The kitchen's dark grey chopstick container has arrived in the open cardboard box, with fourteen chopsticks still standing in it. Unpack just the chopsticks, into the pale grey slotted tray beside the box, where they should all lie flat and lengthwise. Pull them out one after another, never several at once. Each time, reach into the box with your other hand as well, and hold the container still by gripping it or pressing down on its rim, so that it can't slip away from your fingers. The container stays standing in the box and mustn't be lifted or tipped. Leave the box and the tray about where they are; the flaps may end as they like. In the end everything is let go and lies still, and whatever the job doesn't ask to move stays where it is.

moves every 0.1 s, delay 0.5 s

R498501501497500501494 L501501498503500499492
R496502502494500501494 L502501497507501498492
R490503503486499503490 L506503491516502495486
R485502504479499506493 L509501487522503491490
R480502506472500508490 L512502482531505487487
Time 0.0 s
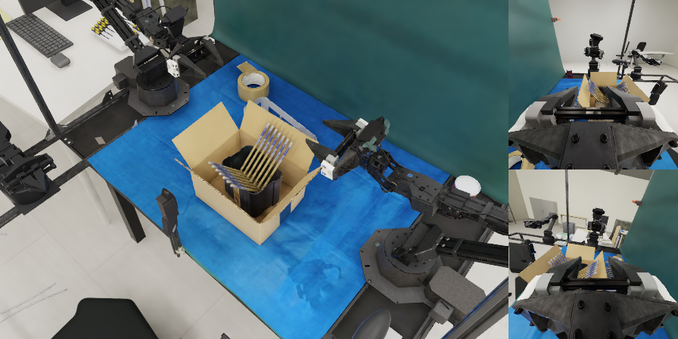C554 R534694417424499565564483575056 L473697473574499433433498426056

R476503507468500508493 L514503479537507485491
R475504506466502508490 L513505477540511484487
R476504505466504508494 L513505476540513484491
R477505503466506507491 L511506477539516484487
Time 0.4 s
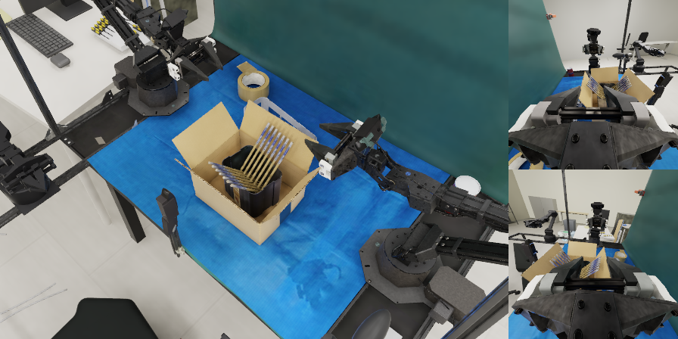C554 R533697418424506565565492576047 L474699472573506432432510427043

R477505502467508506493 L511507477539518485491
R478505501469509504490 L510507478536520487487
R479504501471509503493 L509506478534521488492
R480505500470511503490 L507507478533522488487
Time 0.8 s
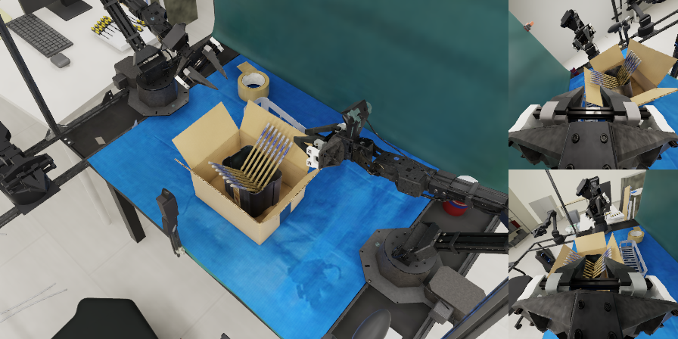C554 R526702420424526560565528570035 L478703466569525433432553449027

R480504498469513504493 L506507478533524488491
R480504495469514504500 L505509479532527488500
R480504494470515503500 L505509481532529489500
R481503492471516503500 L504509481530530490500
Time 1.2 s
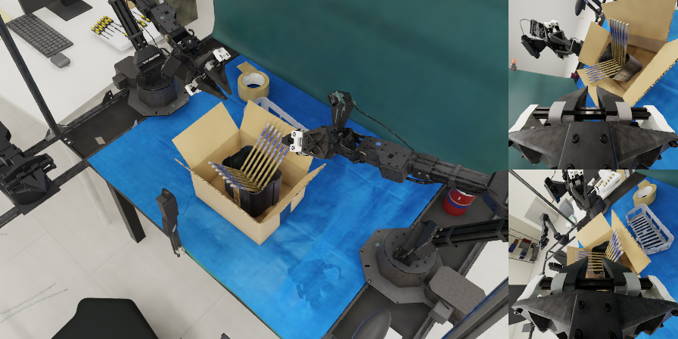C554 R518707420428546553569559542024 L482709459561547437440580502010

R481504490471516502500 L502509481529531491500
R481503489472517501500 L501508482527533491500
R482503488472518500500 L501509483526534492500
R482502485472518499500 L501510484525535494500
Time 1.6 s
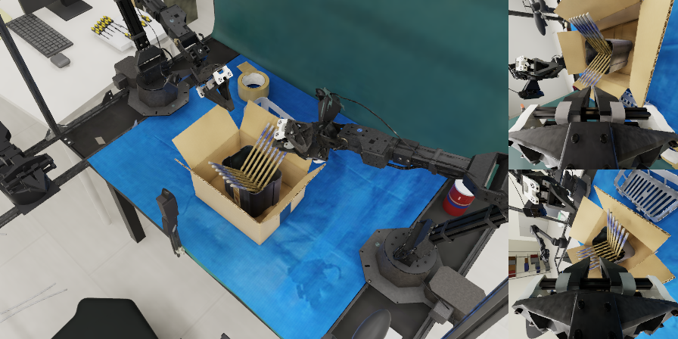C554 R512712419436564542571571502016 L484715453550566444462575554000

R482501484473519498500 L499509484524536495500
R483500483475518498500 L498507486521535496500
R484500482476517497500 L498506488519533497500
R487497485480515497500 L498503490514527498500
